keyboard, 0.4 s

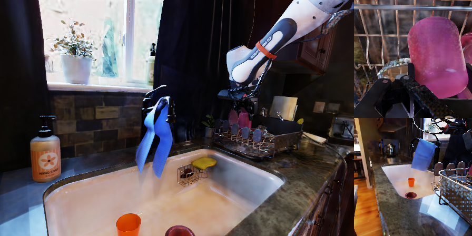R 363 126 867, 36 90 24, -55 -1 84, 61. Camera 516, 1 18 98, 100 -8 0

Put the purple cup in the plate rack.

> f11 x40
